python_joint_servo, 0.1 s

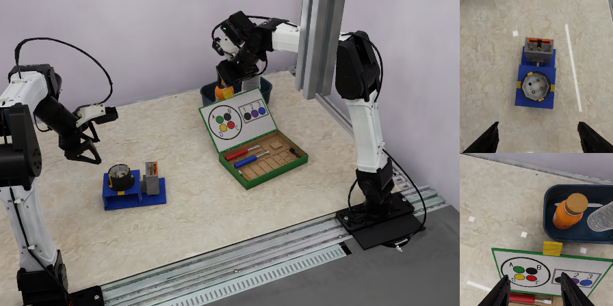R joints 30 110 104 -49 5 12, 444 -166 200, 54 20 -82, 29 -96 -5, 53. L joints -13 100 91 -76 30 82, 308 236 178, -6 -50 -86, -99 11 1, 79. Camera -643 245 909, 72 -27 -64, -36 -93 -1
right.servo_j([0.516, 1.920, 1.822, -0.853, 0.090, 0.201])
right.gripper.move(0.053)
left.servo_j([-0.229, 1.753, 1.588, -1.331, 0.531, 1.426])
left.gripper.move(0.079)

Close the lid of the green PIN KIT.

right.servo_j([0.496, 1.976, 1.899, -0.946, 0.155, 0.245])
right.gripper.move(0.052)
left.servo_j([-0.229, 1.753, 1.586, -1.329, 0.531, 1.426])
left.gripper.move(0.080)
